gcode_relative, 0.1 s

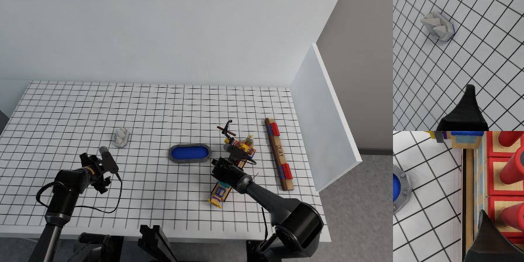R 284 -177 122, 44 -25 -86, -50 -86 -1, 31. L 229 299 201, 53 1 -85, -72 -53 -45, 62. Camera -101 -35 988, 54 0 -84, 3 -100 2

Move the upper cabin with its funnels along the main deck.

T1 G91 G1 X0.9 Y0.7 Z5.6 A0.1 B-0.1 C0.3 S17.8
T2 G91 G1 X0.0 Y0.0 Z0.0 A0.0 B0.0 C0.0 S62.1
